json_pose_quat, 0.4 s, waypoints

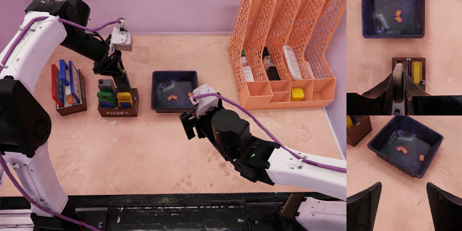R 289 -53 141, 85 43 -32, 49 -86 16, 69. L 415 167 179, 4 -72 -70, -100 -1 -5, 13. Camera -24 18 701, 48 -1 -88, -1 -100 0
{"right": {"position": [0.289, -0.053, 0.141], "rotation": [0.087, -0.772, -0.254, -0.576], "gripper": 0.069}, "left": {"position": [0.415, 0.167, 0.179], "rotation": [0.257, 0.646, -0.656, 0.294], "gripper": 0.013}}

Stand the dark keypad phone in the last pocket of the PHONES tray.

{"right": {"position": [0.290, -0.053, 0.142]}, "left": {"position": [0.416, 0.164, 0.171], "rotation": [0.266, 0.646, -0.656, 0.285], "gripper": 0.000}}
